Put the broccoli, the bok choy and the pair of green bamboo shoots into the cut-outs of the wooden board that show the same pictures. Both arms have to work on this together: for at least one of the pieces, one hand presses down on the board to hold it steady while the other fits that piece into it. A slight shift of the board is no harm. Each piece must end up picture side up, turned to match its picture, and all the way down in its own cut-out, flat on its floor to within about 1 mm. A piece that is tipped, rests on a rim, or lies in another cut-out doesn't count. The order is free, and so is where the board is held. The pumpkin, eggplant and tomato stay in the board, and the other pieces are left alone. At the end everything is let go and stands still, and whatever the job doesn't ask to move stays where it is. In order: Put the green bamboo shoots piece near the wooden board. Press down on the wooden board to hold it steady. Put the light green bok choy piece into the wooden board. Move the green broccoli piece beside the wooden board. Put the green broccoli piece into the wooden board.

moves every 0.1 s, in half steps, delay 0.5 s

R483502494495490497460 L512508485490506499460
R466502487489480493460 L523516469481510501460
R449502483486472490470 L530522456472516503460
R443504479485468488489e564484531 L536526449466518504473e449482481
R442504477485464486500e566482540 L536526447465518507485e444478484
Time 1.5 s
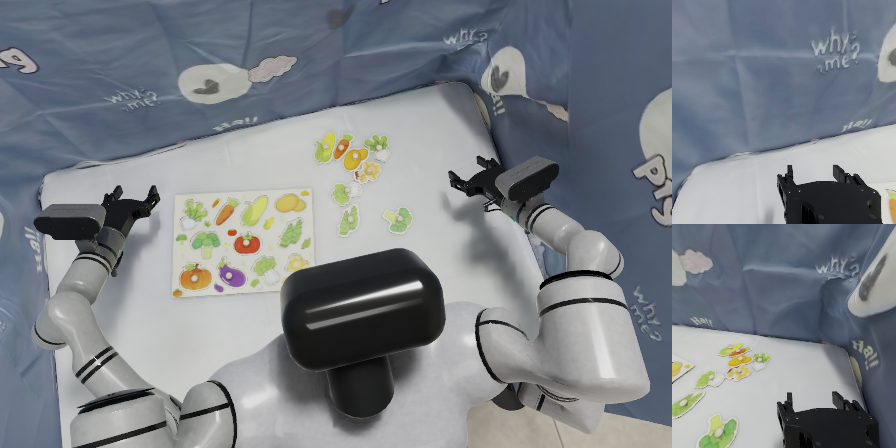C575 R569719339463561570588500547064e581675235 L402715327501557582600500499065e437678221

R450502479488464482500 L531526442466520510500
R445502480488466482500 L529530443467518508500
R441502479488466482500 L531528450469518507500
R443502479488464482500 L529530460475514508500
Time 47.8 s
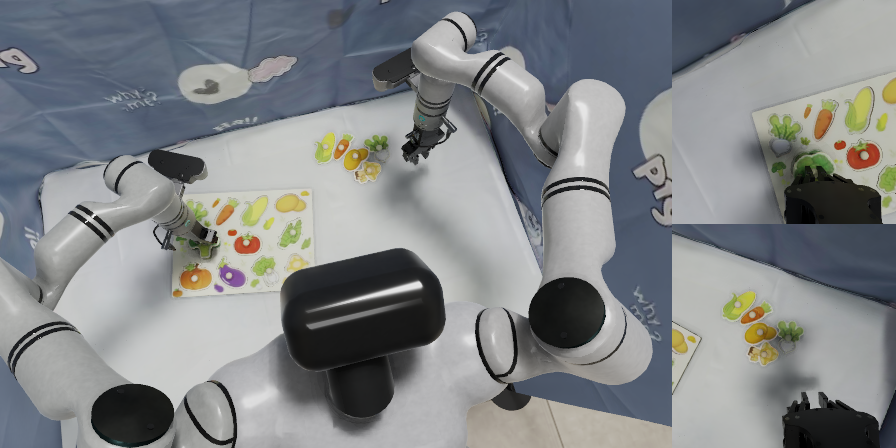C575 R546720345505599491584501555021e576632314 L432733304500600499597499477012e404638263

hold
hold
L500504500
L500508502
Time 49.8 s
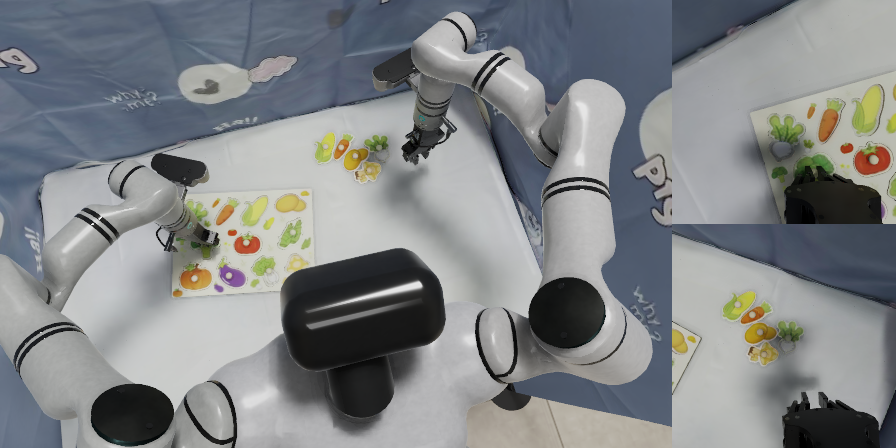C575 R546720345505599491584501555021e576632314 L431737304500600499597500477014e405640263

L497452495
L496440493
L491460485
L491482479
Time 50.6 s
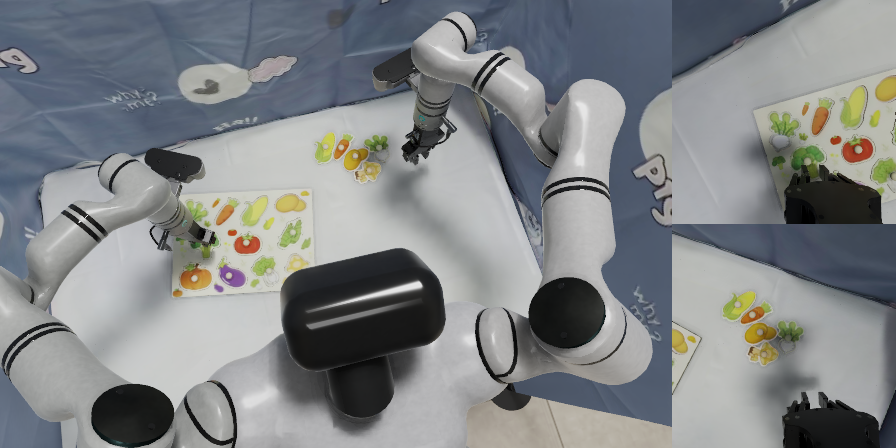C575 R546720345505599491584501555021e576632314 L432728303500600499597500476023e402635261

L493496486
L493496486
L494496490
L495498497
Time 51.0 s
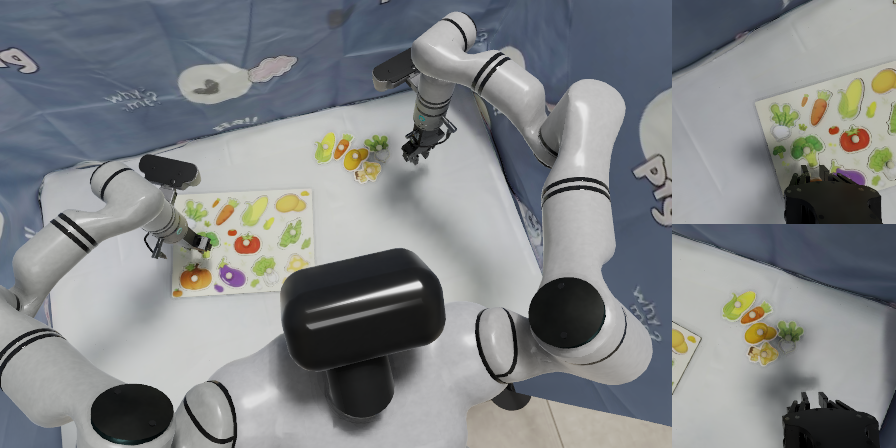C575 R546720345505599491584501555021e576632314 L431727299500600499597499476023e400634259

L498498501
hold
hold
hold
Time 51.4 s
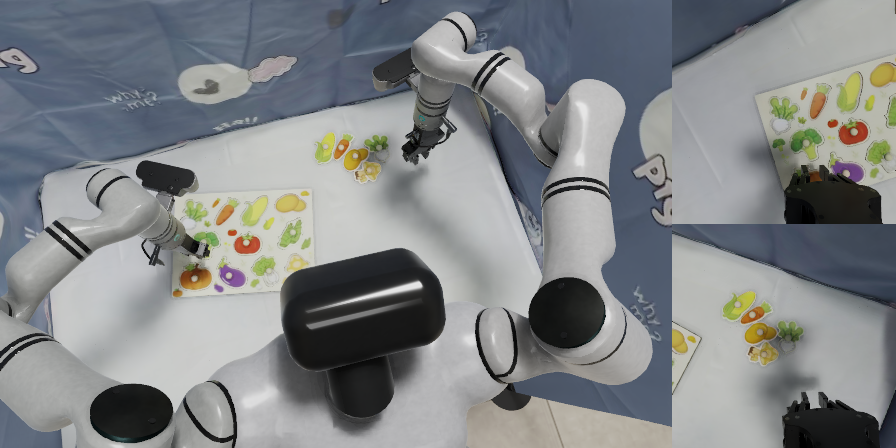C575 R546720345505599491584501555021e576632314 L430726296500600498597499476023e398633257

hold
hold
hold
hold
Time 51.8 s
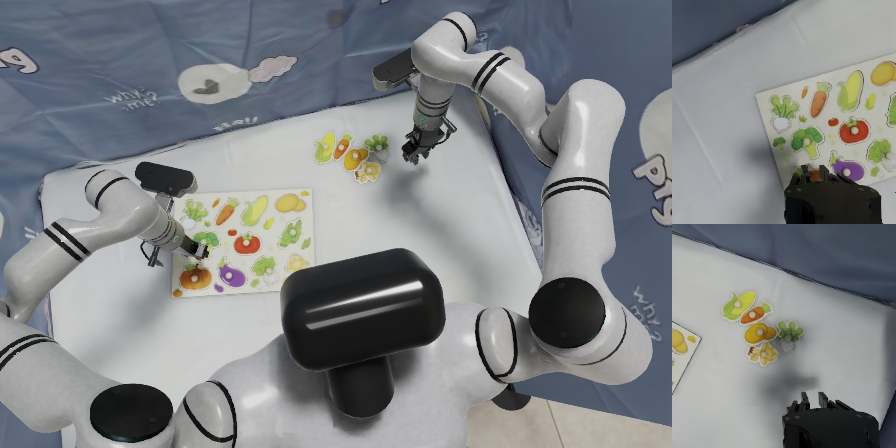C575 R546720345505599491584501555021e576632314 L430726296500600498597499476023e398633256

hold
hold
hold
hold
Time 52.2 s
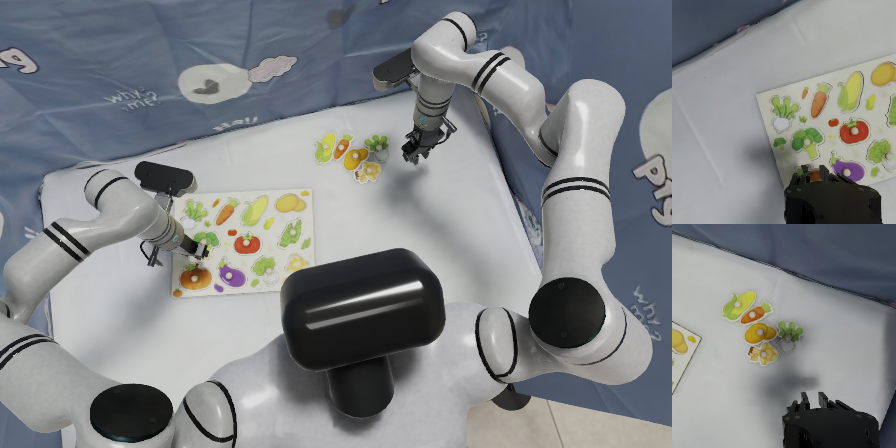C575 R546720345505599491584501555021e576632314 L430726296500600498597500476023e398633256

hold
hold
hold
hold
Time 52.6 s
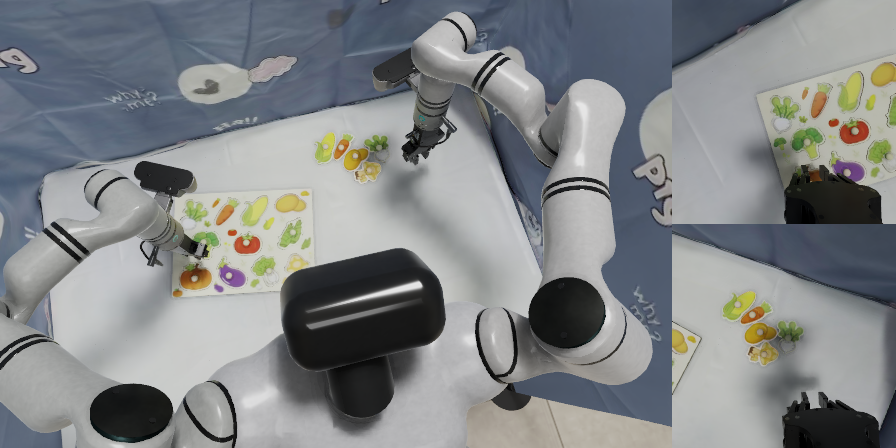C575 R546720345505599491584501555021e576632314 L429726296500600498597500476023e398633256

done
